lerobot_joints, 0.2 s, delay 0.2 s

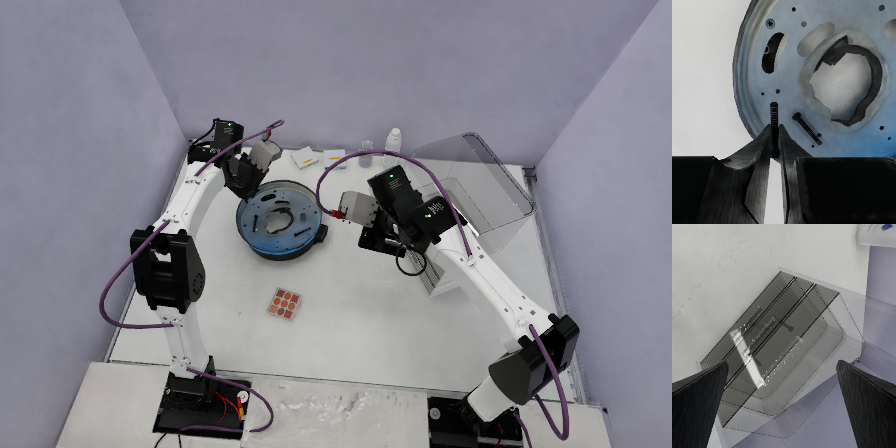R joints 39 97 99 -58 11 -48, 357 -101 240, 55 17 -82, 83 -18 53, 86. L joints -3 116 106 -50 12 33, 483 267 137, 47 -23 -85, -60 -79 -12, 5. Camera -83 4 943, 52 4 -86, 8 -100 1
{"right_j1.pos": 38.9, "right_j2.pos": 97.2, "right_j3.pos": 99.2, "right_j4.pos": -58.2, "right_j5.pos": 11.1, "right_j6.pos": -47.7, "right_grip.pos": 100, "left_j1.pos": -3.1, "left_j2.pos": 116.5, "left_j3.pos": 106.0, "left_j4.pos": -50.1, "left_j5.pos": 12.4, "left_j6.pos": 33.4, "left_grip.pos": 6}

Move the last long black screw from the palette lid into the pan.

{"right_j1.pos": 40.9, "right_j2.pos": 117.4, "right_j3.pos": 113.5, "right_j4.pos": -80.2, "right_j5.pos": 12.1, "right_j6.pos": -69.4, "right_grip.pos": 100, "left_j1.pos": -2.0, "left_j2.pos": 131.6, "left_j3.pos": 118.3, "left_j4.pos": -59.7, "left_j5.pos": 10.3, "left_j6.pos": 29.0, "left_grip.pos": 0}
